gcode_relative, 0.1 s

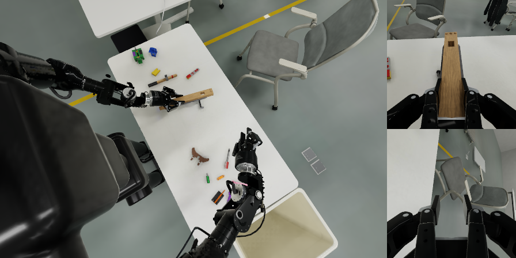R 531 -123 229, 59 66 -47, 56 9 83, 35. L 379 186 103, 86 -23 -46, -21 -97 10, 35. Camera 280 -142 846, 11 21 -97, 89 -46 0

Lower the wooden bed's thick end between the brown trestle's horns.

T1 G91 G1 X-9.7 Y5.2 Z1.6 A-0.8 B-0.2 C2.9 S34.2
T2 G91 G1 X-0.7 Y-11.6 Z10.9 A-1.8 B0.0 C-0.9 S21.7
